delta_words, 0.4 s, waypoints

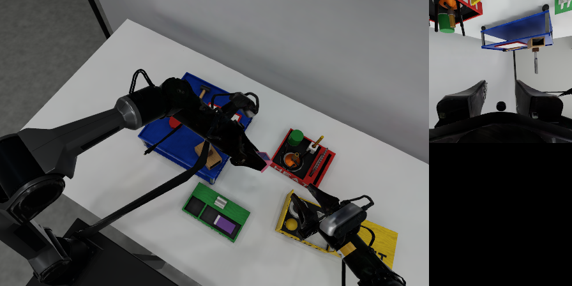R 212 637 143, -48 23 84, -87 -8 -48, 43. L 90 549 201, 76 57 -32, -15 63 76, 40. Camera 835, 0 92 39, 100 0 0

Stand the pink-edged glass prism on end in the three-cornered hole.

R right 0 close 1 L right 59 down 47 near 10 tipnear 18 ccw 5 tipleft 1 close 40
